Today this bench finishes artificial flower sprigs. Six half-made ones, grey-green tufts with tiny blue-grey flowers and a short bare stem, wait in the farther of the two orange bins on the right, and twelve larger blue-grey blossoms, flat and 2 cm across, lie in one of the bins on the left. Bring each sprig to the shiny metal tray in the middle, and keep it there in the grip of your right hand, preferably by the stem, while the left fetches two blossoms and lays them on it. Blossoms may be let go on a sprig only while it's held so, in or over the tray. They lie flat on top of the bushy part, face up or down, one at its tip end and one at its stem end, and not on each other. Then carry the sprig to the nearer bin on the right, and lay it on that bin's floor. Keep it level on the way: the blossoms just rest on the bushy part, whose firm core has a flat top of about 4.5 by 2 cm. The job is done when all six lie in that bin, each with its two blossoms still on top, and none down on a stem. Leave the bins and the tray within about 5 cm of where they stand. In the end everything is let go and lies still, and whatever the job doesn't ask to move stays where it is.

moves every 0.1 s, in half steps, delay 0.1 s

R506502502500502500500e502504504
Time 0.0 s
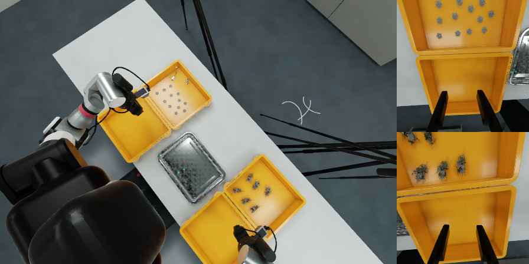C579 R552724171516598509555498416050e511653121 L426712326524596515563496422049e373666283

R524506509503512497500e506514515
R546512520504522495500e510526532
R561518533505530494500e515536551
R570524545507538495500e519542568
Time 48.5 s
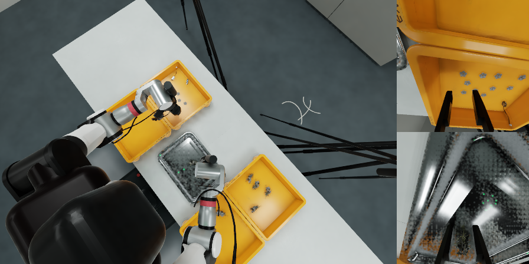C579 R506753249500600500464500407034e507673182 L468737329494600493424500565031e407671291

R503500500500498500476
R501500498500500500487
hold
hold
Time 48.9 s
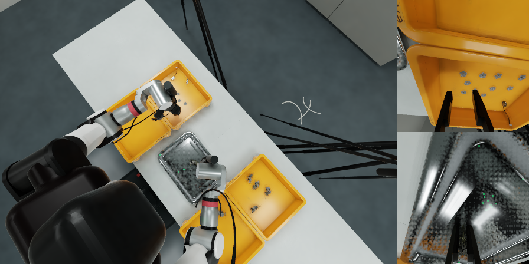C579 R506753250500600500465500406011e508673182 L468737329494600493424500565031e407671291

hold
hold
R498502499500500500489
R500502500500500500489
hold
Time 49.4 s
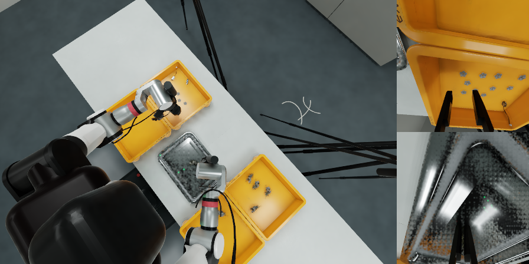C579 R506753249500600500465500407003e509673181 L468737329494600493424500565031e407671291

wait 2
R500464500
R500428500
R502448504
R503484505
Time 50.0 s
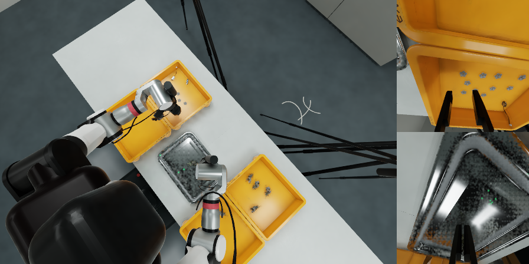C579 R506745249500600500465500406003e510672180 L468737329494600493424500565031e407671291

R502496501
R502496501
R503498503
hold
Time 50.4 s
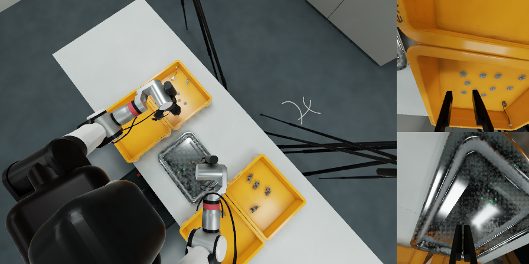C579 R506745249500600500464500407003e510672180 L468737329494600493424500565031e407671291

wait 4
L500512500
L500524500
L501530496
L501530496
L503530497
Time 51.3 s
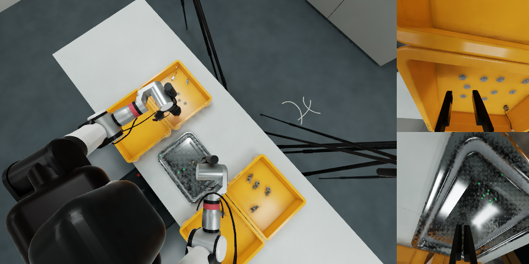C579 R506745249500600500465500406003e510672180 L467742330494600493424500565031e408672291

L503520497
L503520497
L501526498
L501530496
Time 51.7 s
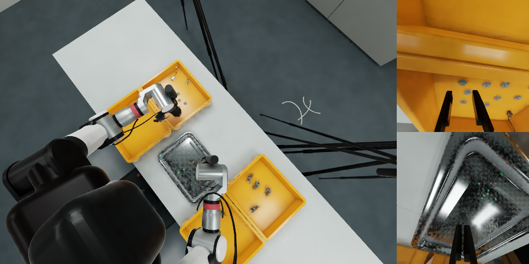C579 R506745249500600500465500406003e510672180 L467747330494600493424500565031e409672290

L503530497
L503530497
L503520497
L503514497
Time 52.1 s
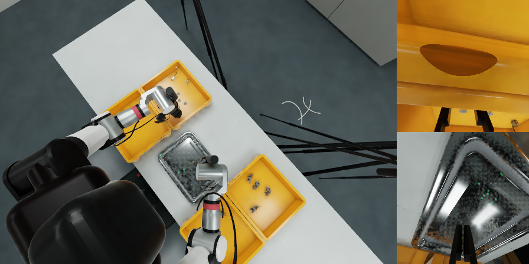C579 R506745249500600500465500406003e510672180 L467753329494600493424500565031e411672289

L504512498
L503508497500502500482
L503502497501502498482
L501502498500500500489
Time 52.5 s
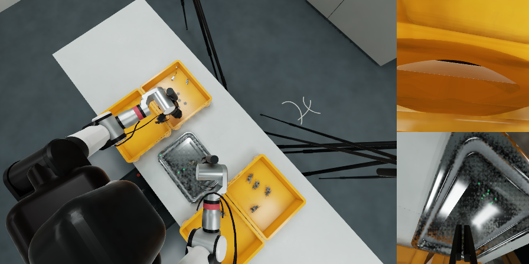C579 R506745249500600500465500406003e510672180 L468754329494600493424500565019e411672289

L500502497500500500495
L500502497500500500495
L500502497500500500495
L500484497500500500505
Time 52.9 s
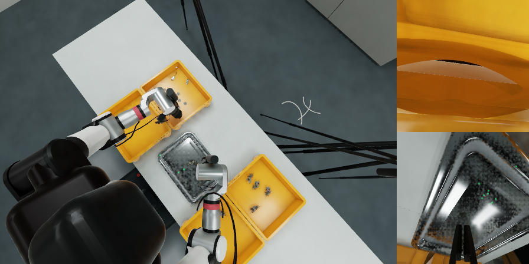C579 R506745249500600500465500406003e510672180 L468754329494600493424500565019e411672289

L501466498
L502432494
L503408490
L513402469501516498500
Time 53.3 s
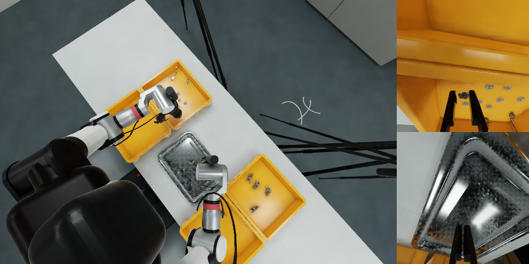C579 R506745249500600500465500406003e510672180 L468741327494600493424500565019e408672290

L519406448500534500500
L512448463500524500500
L504484493501506498500
hold
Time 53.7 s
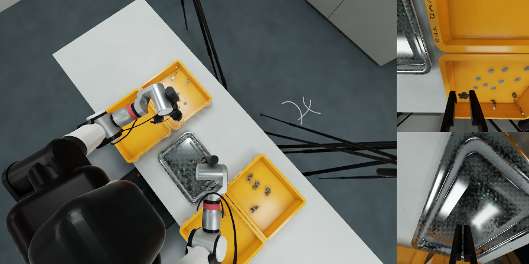C579 R506745249500600500465500406003e510672180 L471730320494600494434500575019e406672291

hold
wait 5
L509504486501508498500e503502497
L533514447503532497500e506508487
L562522390505562491500e510518472
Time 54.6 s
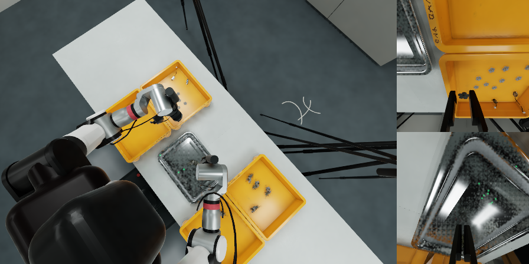C579 R506745249500600500465500406003e510672180 L473731317494600496442500581019e407673289

L583524337503582484500e512524458
L585516300502592478500e512526451
L577502281502592473500e511524449
L558490286497584472500e508520452
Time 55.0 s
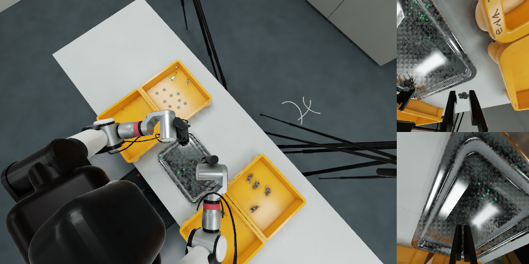C579 R506745249500600500465500406003e510672180 L491733279509600499503501600019e409677281

L537482320498568475500e506514461
L519484386498542483500e505508475
L507494454498516493500e502504488
L502500491
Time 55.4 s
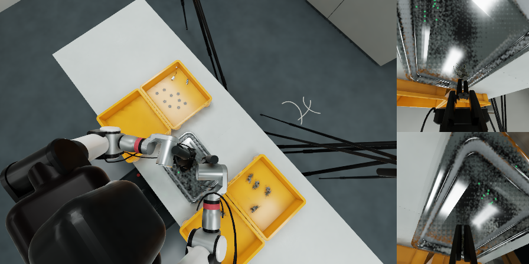C579 R506745249500600500465500406003e510672180 L496731254520598493535500594019e410679275

hold
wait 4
L504510498
L508522496
L509526495
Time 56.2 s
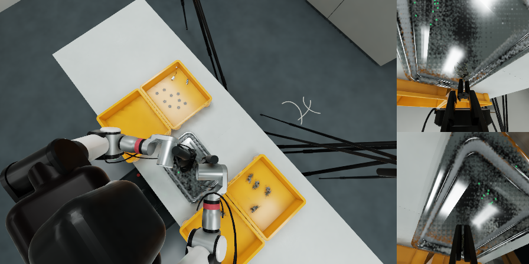C579 R506745249500600500465500406003e510672180 L496733253520598492535500594019e410679274

L512526495
L511520496
L507514498e510496513
L504510498e507494516
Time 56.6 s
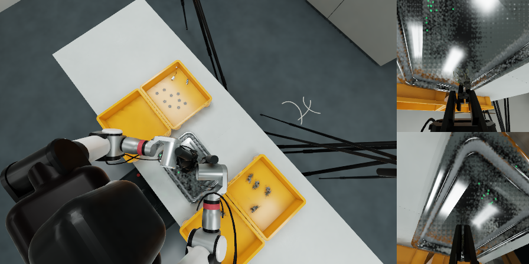C579 R506745249500600500465500406003e510672180 L498737252520598492535501594019e411679274

L502506504502500501514
L500502503502500501507
hold
hold
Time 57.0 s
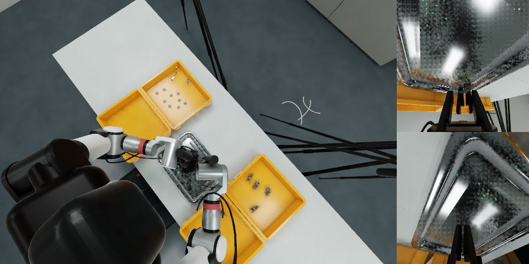C579 R506745249500600500465500406003e510672180 L498738252520598492535500593026e412679275

hold
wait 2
L493482502
L486464504
L475432511498500499506
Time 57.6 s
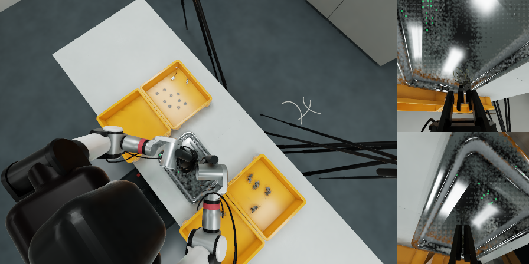C579 R506745249500600500465500406003e510672180 L497734253520598493536500593026e411678277

L464410515498500499506
L466404534500516500500
L468408551500532500500
L470412574503538497500
